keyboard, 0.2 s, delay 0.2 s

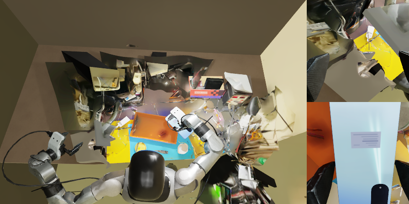R 150 1030 312, -15 97 19, 76 -1 65, 74. L -351 852 191, 45 58 68, 85 -5 -53, 82. Camera 1113, 0 92 40, 100 0 0

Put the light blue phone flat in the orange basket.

R> a12 w1 q2 x14
